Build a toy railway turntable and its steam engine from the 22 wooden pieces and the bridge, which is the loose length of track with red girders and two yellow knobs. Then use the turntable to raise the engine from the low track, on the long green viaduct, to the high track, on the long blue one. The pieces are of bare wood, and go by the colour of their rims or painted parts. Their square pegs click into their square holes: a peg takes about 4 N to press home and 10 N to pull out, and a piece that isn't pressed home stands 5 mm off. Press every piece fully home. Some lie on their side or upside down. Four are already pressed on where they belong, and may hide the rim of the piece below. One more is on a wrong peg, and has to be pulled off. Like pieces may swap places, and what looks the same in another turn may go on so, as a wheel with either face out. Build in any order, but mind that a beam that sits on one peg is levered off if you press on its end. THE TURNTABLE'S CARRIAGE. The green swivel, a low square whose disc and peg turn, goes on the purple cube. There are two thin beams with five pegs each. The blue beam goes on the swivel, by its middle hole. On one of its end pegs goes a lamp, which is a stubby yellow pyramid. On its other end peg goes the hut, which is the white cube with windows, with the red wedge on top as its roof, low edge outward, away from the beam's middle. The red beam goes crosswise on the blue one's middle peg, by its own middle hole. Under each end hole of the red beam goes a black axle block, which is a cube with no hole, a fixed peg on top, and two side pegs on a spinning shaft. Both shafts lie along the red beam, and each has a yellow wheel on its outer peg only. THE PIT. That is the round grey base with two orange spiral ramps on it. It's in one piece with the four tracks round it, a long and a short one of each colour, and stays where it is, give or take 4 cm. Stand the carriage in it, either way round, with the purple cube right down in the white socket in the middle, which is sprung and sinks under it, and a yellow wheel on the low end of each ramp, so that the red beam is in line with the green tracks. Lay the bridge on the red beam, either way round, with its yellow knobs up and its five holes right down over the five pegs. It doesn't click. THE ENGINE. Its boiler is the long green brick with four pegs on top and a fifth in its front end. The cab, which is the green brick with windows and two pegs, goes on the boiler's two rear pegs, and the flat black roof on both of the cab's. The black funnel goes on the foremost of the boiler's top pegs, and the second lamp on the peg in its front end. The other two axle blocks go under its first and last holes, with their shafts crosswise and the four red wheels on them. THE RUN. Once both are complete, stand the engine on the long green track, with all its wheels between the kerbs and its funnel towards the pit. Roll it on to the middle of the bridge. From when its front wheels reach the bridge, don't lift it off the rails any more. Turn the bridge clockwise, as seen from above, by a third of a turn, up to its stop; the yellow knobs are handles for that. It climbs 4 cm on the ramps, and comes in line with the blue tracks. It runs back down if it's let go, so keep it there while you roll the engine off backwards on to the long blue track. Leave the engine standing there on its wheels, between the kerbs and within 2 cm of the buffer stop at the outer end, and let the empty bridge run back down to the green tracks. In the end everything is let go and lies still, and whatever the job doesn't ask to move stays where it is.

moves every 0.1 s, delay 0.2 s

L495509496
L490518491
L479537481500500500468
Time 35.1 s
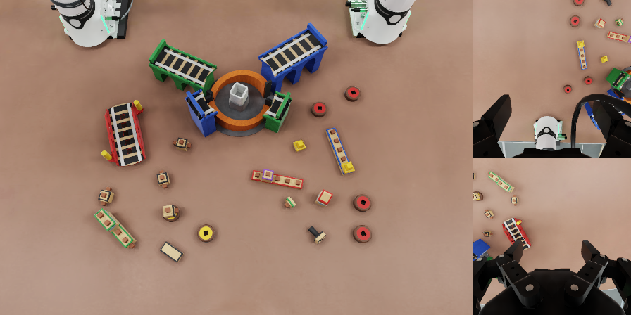C570 R346635331498600499401498514088e360594446 L618623338501600499400501499088e625592450

L469552473500500500468
L459569466500499500469
L453579462500499500486
L451583460500497499500
L451583459499495499500
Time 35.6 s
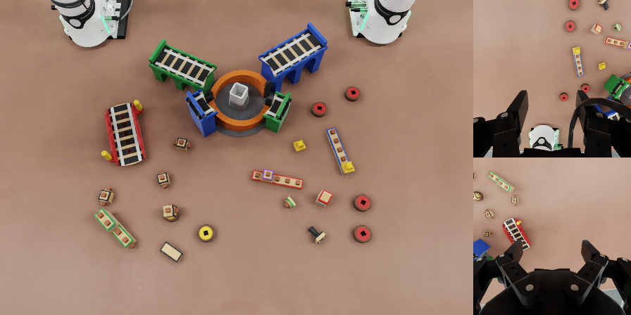C570 R346635331498600499401498514088e360594446 L609638330501600498400501499056e623593447

L453581459498491498500
L456578458497489497500
L458577458496486496500
L459576457495485495500
L459575457494484495500
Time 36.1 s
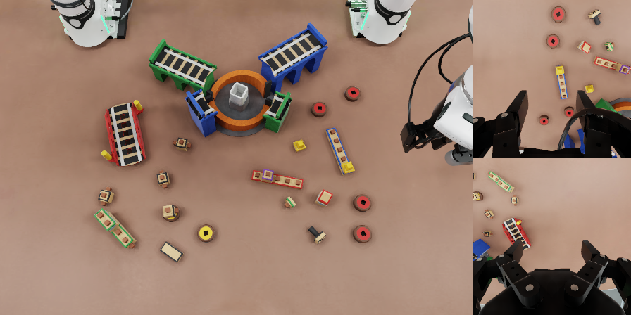C570 R346635331498600499401498514088e360594446 L588674314501600498401500489056e618599432

L459575456494484495500
L459574455494483496500
L460574452493482496500
L463574449493481496500
L464576448492480496500
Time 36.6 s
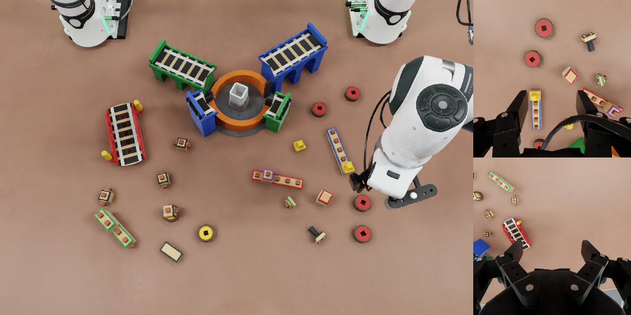C570 R346635331498600499401498514088e360594446 L573702303505600493405503470056e611609417

L468575449492480496500
L470573451491480496500
L478562457491483497500
L485551462492485497500
L493535470493490497500
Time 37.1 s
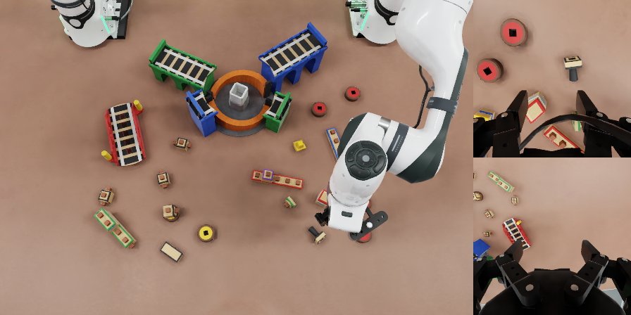C570 R346635331498600499401498514088e360594446 L560732290509599489415502447056e601628402

L499523475494493497500
L502512480495496497500
L503506484496497497500
L503500486496499497500
L502498488496499497500
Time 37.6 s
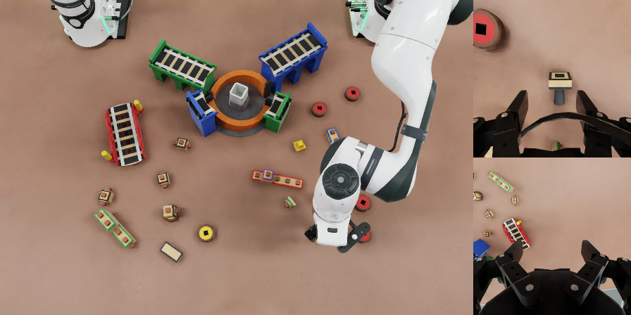C570 R346635331498600499401498514088e360594446 L557748284511598486422500437056e596642396

L502496490497500497500
L501496491497500498500
L501496491497500498500
L501496491497500497500
L501497492497499498500
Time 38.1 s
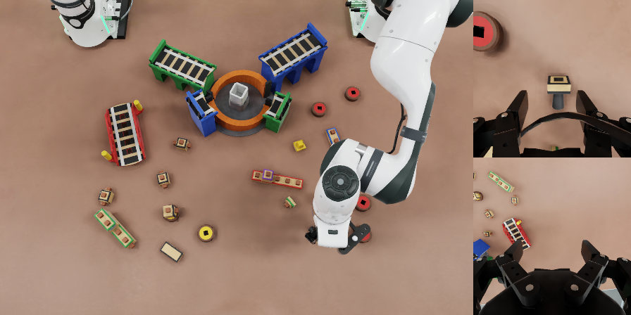C570 R346635331498600499401498514088e360594446 L557748283512598486422500437056e596644396

L500499495
L500500498
hold
hold
hold
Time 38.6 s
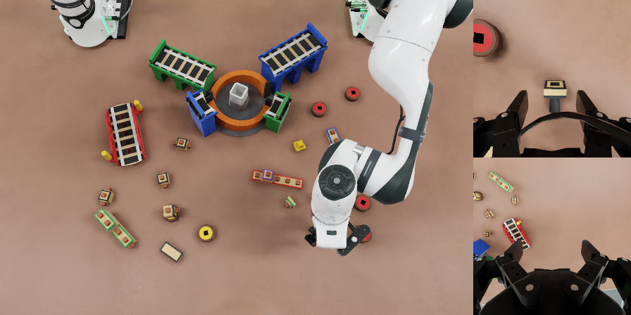C570 R346635331498600499401498514088e360594446 L557748281514598483423500436056e595645396

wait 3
L500507499
L499514498
L499521497
L499525495501501500500
L500524494
L500521494
L501516494
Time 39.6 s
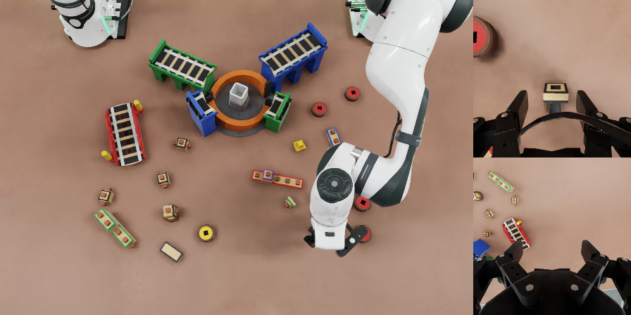C570 R346635331498600499401498514088e360594446 L558753281514598484423500436056e594648395

L501512494
L501507495
L501504496
L501502497
L501501497
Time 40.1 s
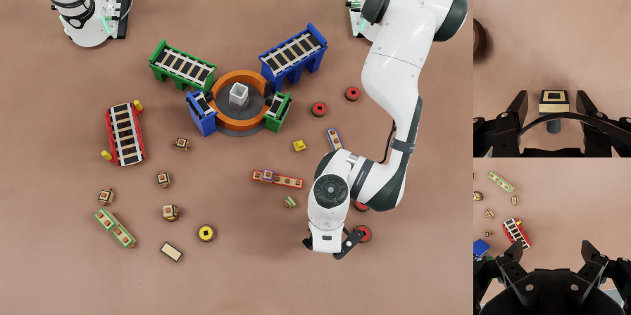C570 R346635331498600499401498514088e360594446 L558759280514598484423501436056e594653394

L501501498
L501501498
L501501498
hold
L500501500500501501460
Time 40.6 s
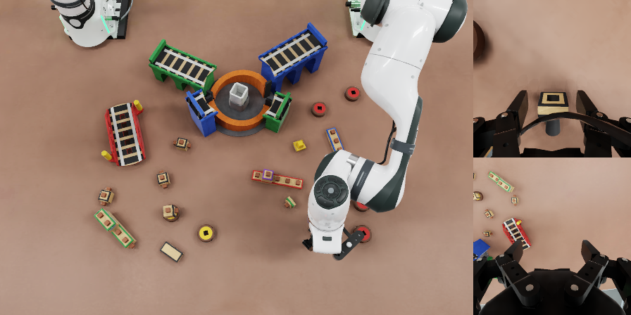C570 R346635331498600499401498514088e360594446 L558759279514598483423501436056e594654393

L499501501500501501460
L498500501500501501460
L499500502501501500461
L499500503501500500469
L499500503501500500469
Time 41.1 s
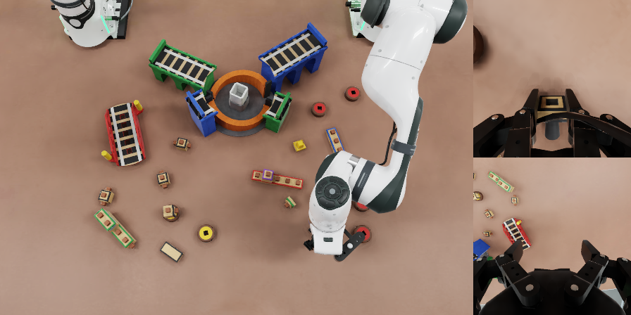C570 R346635331498600499401498514088e360594446 L558759278514597483423500437031e594654393

L499500502501500500469
L499500502
L500500502
hold
hold
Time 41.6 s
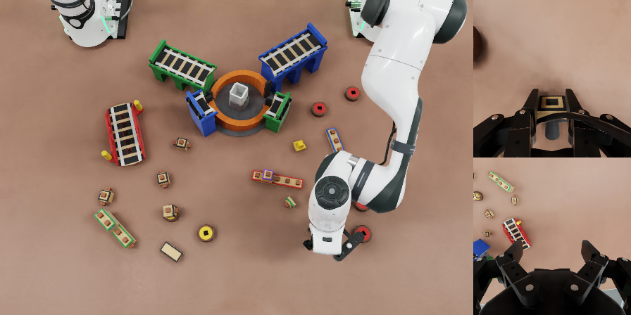C570 R346635331498600499401498514088e360594446 L558759278514598483422500437031e594654393

hold
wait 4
R510503502500500498500 L500490500
R520507503500499496500 L500479500
R542514507500499492468 L495459506
R562520511500498489468 L491440512
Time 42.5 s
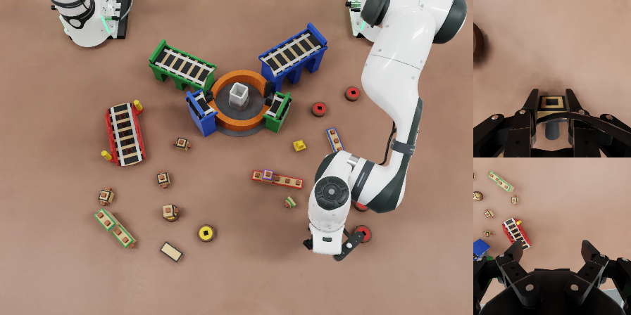C570 R346636331498600499401498514088e360594447 L558759279514598484422501437031e594653394

R582526517500498486470 L476429533
R593528523499499485487 L465425553
R598529527499499484500 L456433570501495505490
R598529530499499484500 L454443580501489511490
R597529530499499483500 L457453583502482518490
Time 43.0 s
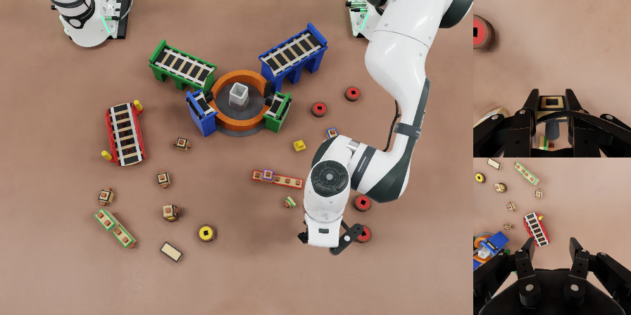C570 R375645332514599500401513509055e362593450 L547737285512598483421499438031e594640399

R595530530499500483500 L462460580503478523490
R594531528499500484500 L466465578505476526490
R593531528499500484500 L467467576506474528490
R593530527499500484500 L467468574508473529490
R593530526499500484500 L467469572510472529490
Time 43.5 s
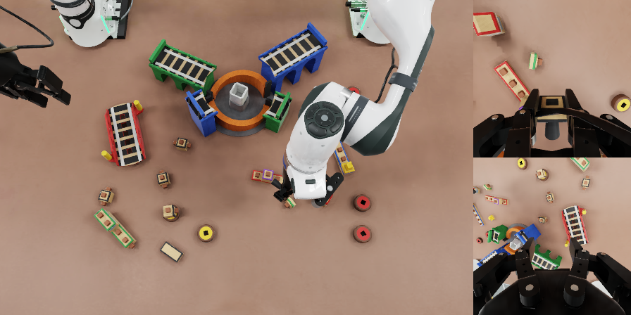C570 R409656339531595501405531505055e365592456 L527723308490599488436484424031e595620412

R592530525499500484500 L469469571512472528490
R591530523499500484500 L470470568514472528490
R591532521499500484500 L471471566516473527490
R591534517499499483500 L473472563518474526490
R588537514499498483500 L481476553516478521490
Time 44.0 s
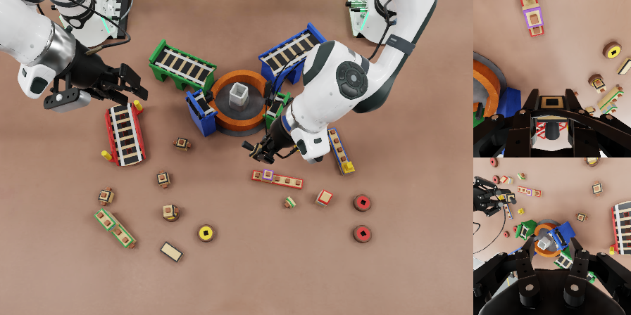C570 R445669348549587501413549502055e368592457 L508711332455589496470480407031e602607423

R584539511499498484500 L488479544514482517490
R570536506499498486500 L496484531510486511490
R557531503499499488500 L501488522507489508490
R541523499499499491500 L506492515505491505490
R530515497499499493500 L508495511503493503490
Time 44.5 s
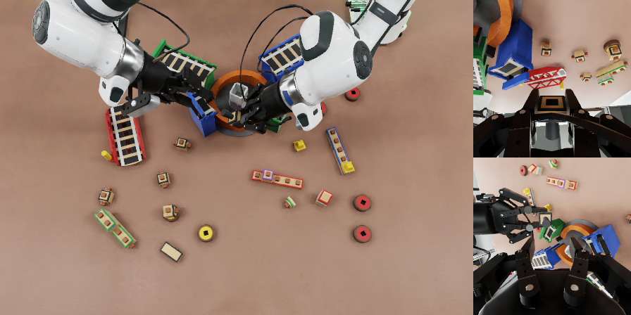C570 R477683354565576501424565500055e375594450 L495702351432574501494496400031e605602431

R522507495499500495500 L511498507502494501490
R518503495499500496500 L513499504500495500490
R514499495499500496500 L514500502500496499490
R511497496499500497500 L515500502499496499490
R509495496499500497500 L515500502499496499490
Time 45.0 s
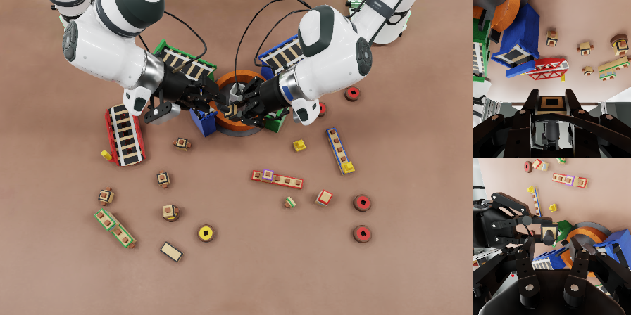C570 R485691355568573502427568499055e379597444 L493700354429570502498500400031e606601433

R508495496499501497500 L514500502499496499490
R507495496 L513500503499497499490
R507496497 L509499503
R506497497 L505499502
R504498498
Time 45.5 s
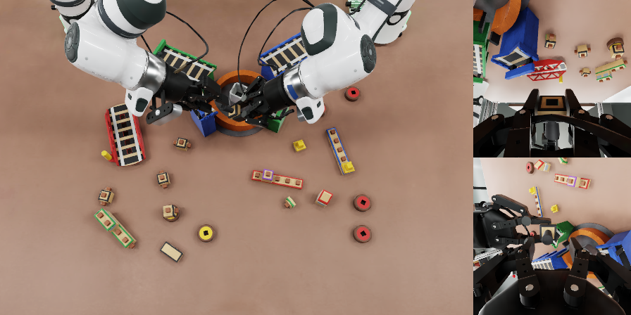C570 R486690354569572501428569499055e379597443 L496701354429571500500500400031e606600434

R502499498
L498501498
L497501498
L497501498
L497501498
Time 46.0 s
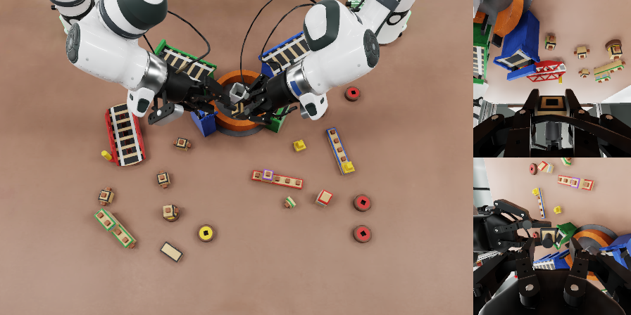C570 R488690354571571501429571499055e380597443 L497700355430571499501499400031e607599436

L497501498
L497501498
L497501498
L497501498
R506503502 L497501498
R512507503 L497501498
R518511503500500501500 L498501497
R521514503 L498501498
R521515501 L498500498
R518514500
R514512499
R511509498
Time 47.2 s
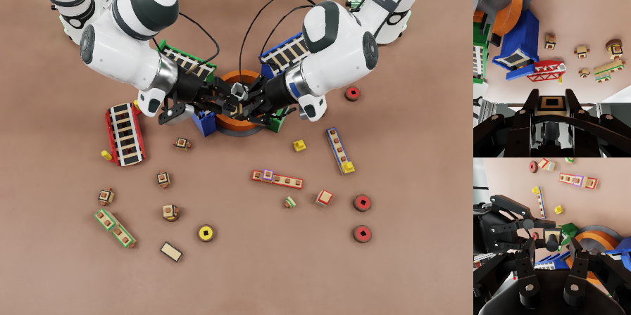C570 R493693355570571501429570498055e382599440 L497700354429571499501500400031e607599435

R508506499
R507504499
R505502500
R504501500
R504500501
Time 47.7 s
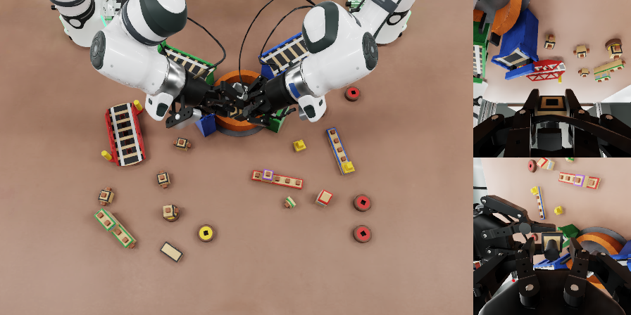C570 R496696355570571501429570499055e384600438 L496700354429571499501500400031e607599435

R503500501
R503500501
R503501500
R502501500500501501460
R501501500500501501460
R500500500500501501460
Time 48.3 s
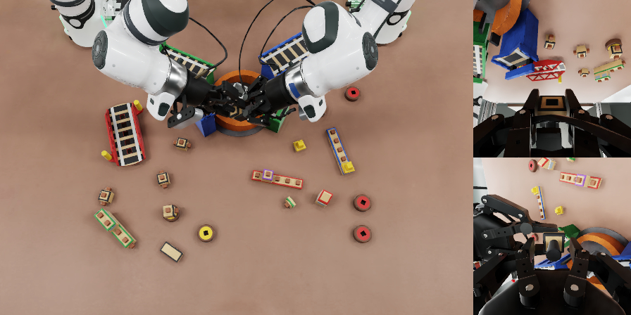C570 R497696355570571501429570498053e384600437 L496700354429571499501500400031e607599435

R499500500501500500463
R501498501501500500469 L500500502
R501498501501500500469 L500500502
R501498501501500500469 L500500502
R501498501 L500500502
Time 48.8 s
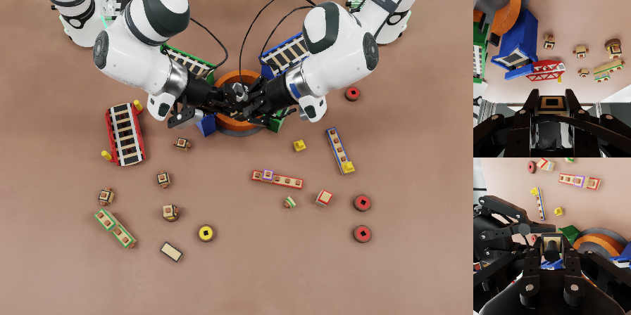C570 R497697354570571500429570499031e384601437 L497700353429571499501500400031e607599435

R501498501 L500500502
R501498501 L500500502
R501498501 L500500502
R501498501 L500500502
R501498501
R501498501
R501498500
R501498500
R501498500
hold
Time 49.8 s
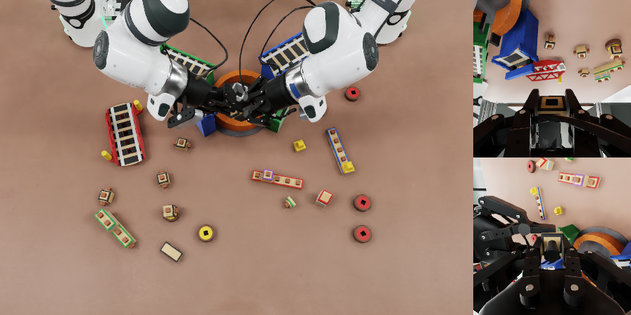C570 R497697355570572501428570500031e384601437 L497700354429571499501500400031e607599435

hold
L500500501500500499527
L500501501500500499527
L500501501500500499527
L501501501500499499518
R493507500 L511494497500499499506
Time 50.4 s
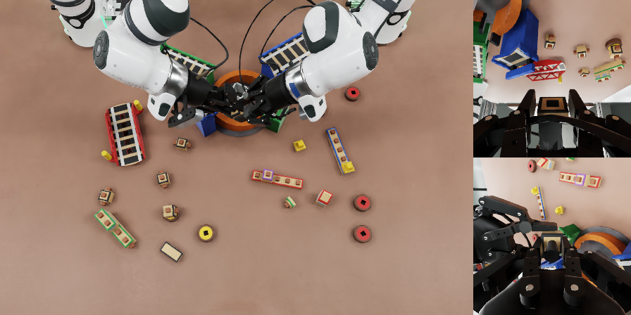C570 R498696355570571501429570500031e384601437 L496700354429571499500500400046e607599435

R491510500 L520486496
R491510500 L530477496
R491508499 L538469498500500499500
R486509492497498503490 L545470497494507495500
R481509485495496504490 L549474495487513491500
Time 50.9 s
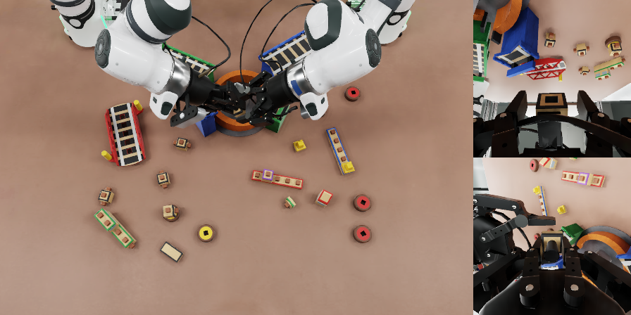C570 R498696355570571501429570501031e384601437 L499696354429570499500499400058e608598438

R469513472493494507490 L553486487481522487500
R459517462492491510490 L555497480476528485500
R448521451492489513490 L556509472476533484500
R443522442491487514490 L554516466476535484500
R441522436491485514490 L550521462478537485500
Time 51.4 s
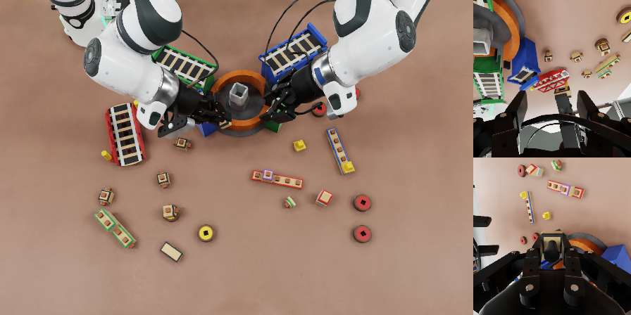C570 R487701347563577499423563492031e383601435 L515690350439579499476480405058e613595444

R441523434491484514490 L545525458480538485500
R443524434492484514490 L541531455482539486500
R444525434492484514490 L538535453484540486500
R445526434493483515490 L536539452486540486500
R445526433494482515490 L536541451487541486500
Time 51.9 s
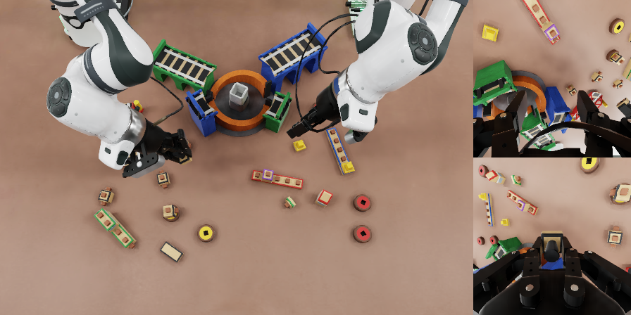C570 R460710325546589499415544472031e381606425 L535698339458591498431467436058e614596439

R446528433494482516490 L534543451489541486500
R446529432494482516490 L534545452490541486500
R447533433495481516490 L533547453492542486500
R448535434496480516490 L532550454494542485500
R453539437497480516490 L529552457496541486500
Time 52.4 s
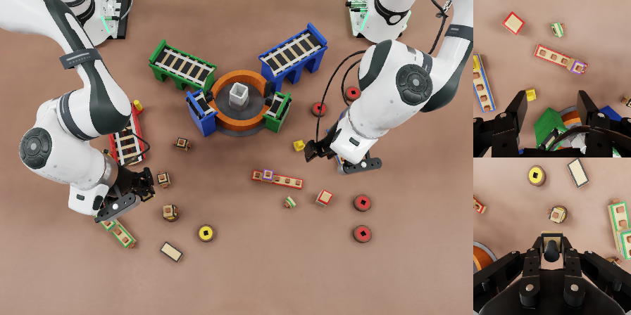C570 R435721303526596500416523452031e381618411 L549713325477597499404477485058e613603426

R457543440497480517490 L526554460497540486500
R471543452498483515490 L518550467499534488500
R483542463498485512490 L513546473500529490500
R497535476498489508490 L507537480500521493500
R503527485499493505490 L503530485500515495500
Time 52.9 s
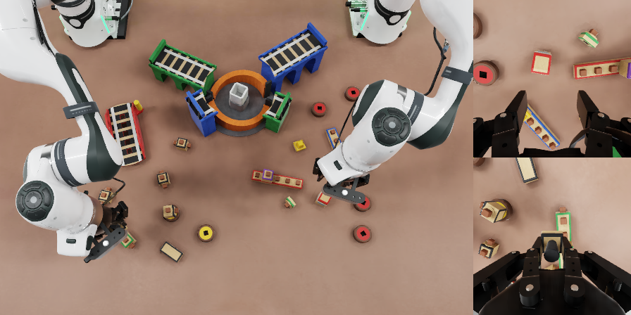C570 R415737285506600501425505434031e382637397 L560730314494600500406495534058e612613413

R506517491499495503490 L502522488500509497500
R507509493499496502490 L502518489500505498500
R507502494499497502490 L502512489500503499500
R507498495498497501490 L502509489
R507496496499497501490 L502507489
